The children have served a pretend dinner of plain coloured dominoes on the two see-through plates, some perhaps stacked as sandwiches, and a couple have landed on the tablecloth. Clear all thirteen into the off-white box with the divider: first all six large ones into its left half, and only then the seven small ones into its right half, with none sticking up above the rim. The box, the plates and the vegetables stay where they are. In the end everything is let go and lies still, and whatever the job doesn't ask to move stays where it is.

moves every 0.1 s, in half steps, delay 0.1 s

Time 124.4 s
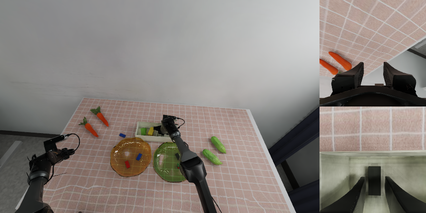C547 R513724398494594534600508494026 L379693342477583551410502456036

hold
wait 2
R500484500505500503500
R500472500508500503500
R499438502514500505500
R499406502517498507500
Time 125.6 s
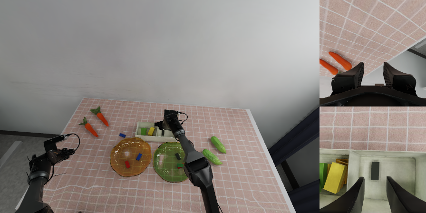C547 R515704392492592539600508503034 L379693342477583551410502456036

R541500426481482489500
R541510422481480489500
R541514419481478489500
R528510444487482494500
R527510446488482497500
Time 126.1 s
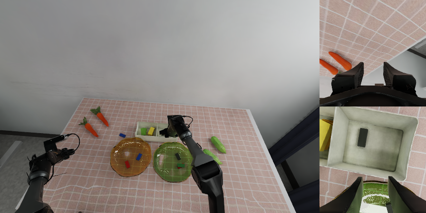C547 R524705377495597526599500516034 L379693342477583551410502456036

R531514441488480497500
R536520430486478495500
R526516448492484497500
R524522451494484498500
R522526454493486500500
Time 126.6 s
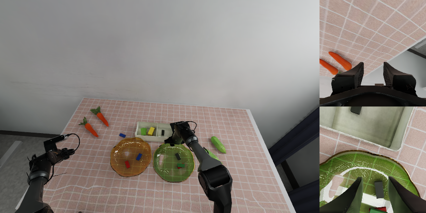C547 R530708365496598518596498529034 L379693342477583551410502456036

R523530455493486500500
R520526460493488500500
R515518471497490501500
R508518481497494501500
R505520489
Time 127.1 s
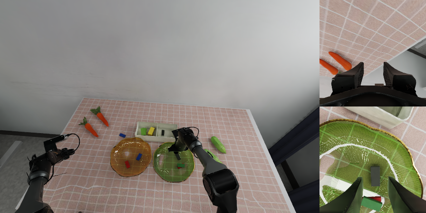C547 R534713357497599514593498537034 L379693342477583551410502456036

R505520493498496503500
R503518495
R503518495
R502518494497498501500
R502518494
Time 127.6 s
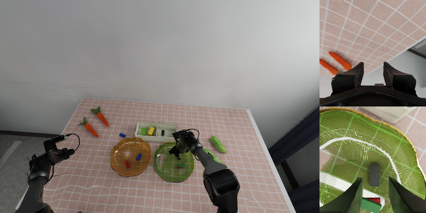C547 R535716356496599513592498539034 L379693342477583551410502456036

R502516494
R501512496
R499510497
R498506499
R499506497
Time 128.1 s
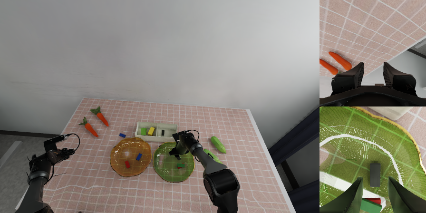C547 R535717355496599513592498539034 L379693342477583551410502456036

R499508497
R499508497
R499506497
R501506498
R501506498
R500504500
hold
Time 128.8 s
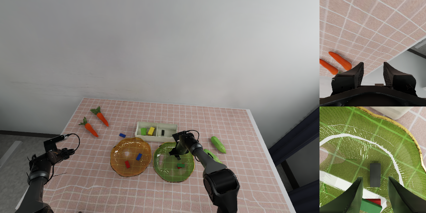C547 R535718355496599513592499539034 L379693342477583551410502456036

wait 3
R501508503
R501518503499502502500
R501516503
R501518503
R499518502
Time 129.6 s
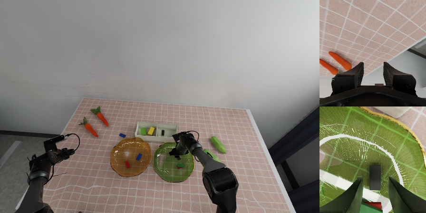C547 R535721355495599512592500538034 L379693342477583551410502456036

R499520502
R500520500
R500520500
R500520500
R500512500
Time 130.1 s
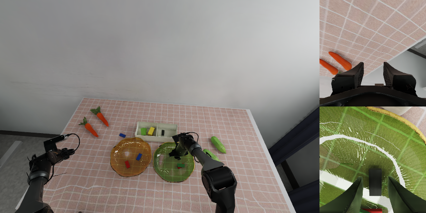C547 R535725355495599512592500538034 L379693342477583551410502456036

R500506500
hold
hold
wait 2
R500500500500500500477
R501500498500500500477
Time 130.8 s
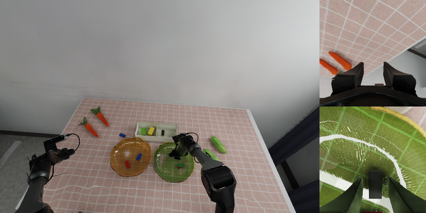C547 R535725355495599512592500538024 L379693342477583551410502456036

R499500497500500500488
R499500497500500500494
R499500497500500500494
R499500497500500500494
R499500497500500500504
hold
